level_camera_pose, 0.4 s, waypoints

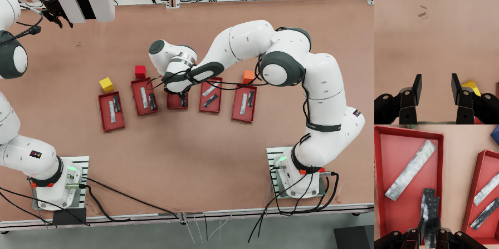R -28 1162 664, 26 97 -3, 97 -26 4, 21. L -555 964 915, 0 100 0, 100 0 4, 45. Camera 1214, 0 92 40, 100 0 0
R493791416526597497597474504021 L361741479500600500600500504045

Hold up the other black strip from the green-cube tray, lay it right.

R493796417528596501596472502000
